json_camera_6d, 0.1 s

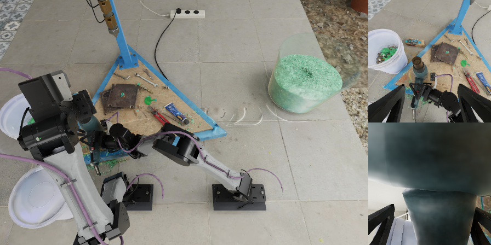R -403 81 893, -98 2 19, 18 23 95, 89. L -321 -55 605, -30 -31 90, 91 -36 18, 66. Camera 904, 0 -46 -89
{"right": {"position": [-0.403, 0.081, 0.893], "rotation": [0.026, -0.972, 0.234, 0.184, 0.235, 0.954], "gripper": 0.089}, "left": {"position": [-0.321, -0.055, 0.605], "rotation": [-0.271, -0.878, -0.394, 0.914, -0.363, 0.180], "gripper": 0.066}}

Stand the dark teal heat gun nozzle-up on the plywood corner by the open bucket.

{"right": {"position": [-0.382, 0.061, 0.864], "rotation": [0.036, -0.981, 0.193, 0.153, 0.196, 0.969], "gripper": 0.090}, "left": {"position": [-0.321, -0.055, 0.605], "rotation": [-0.272, -0.878, -0.394, 0.914, -0.363, 0.180], "gripper": 0.066}}
